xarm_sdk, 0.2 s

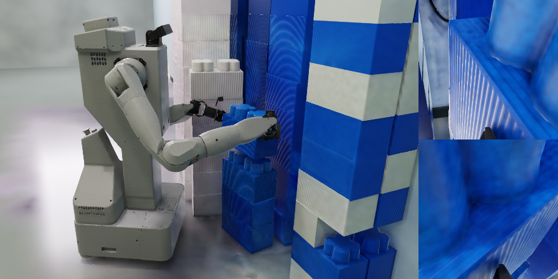R 651 -53 671, 5 82 -57, 100 -7 -2, 0. L 453 192 678, 93 13 -34, 19 -97 15, 0. Camera 532 -1753 1268, -9 93 -34, 100 10 0
right.set_servo_cartesian([650.6, -52.5, 671.1, -178.5, -55.5, 84.9])
right.set_gripper_position(0)
left.set_servo_cartesian([453.1, 191.9, 678.1, 156.2, -68.5, 33.4])
left.set_gripper_position(0)

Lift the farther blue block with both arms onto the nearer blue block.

right.set_servo_cartesian([648.7, -39.4, 680.1, -178.4, -57.1, 86.9])
left.set_servo_cartesian([459.7, 187.4, 674.9, 154.7, -68.3, 33.9])
